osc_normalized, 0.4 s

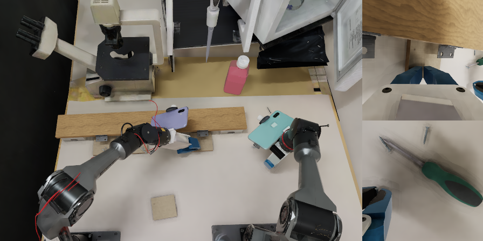R 243 -382 31, 2 0 -100, 64 -77 1, 4. L 320 -117 25, 18 -63 -75, 12 -74 66, 2. Camera 31 -43 973, 38 -2 -92, -4 -100 1

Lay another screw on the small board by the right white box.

[0.076, 0.211, 0.018, 0.108, -0.098, 0.047, 0.98, 0.000, 0.000, 0.000, 0.000, 0.000, 0.000, 0.96]
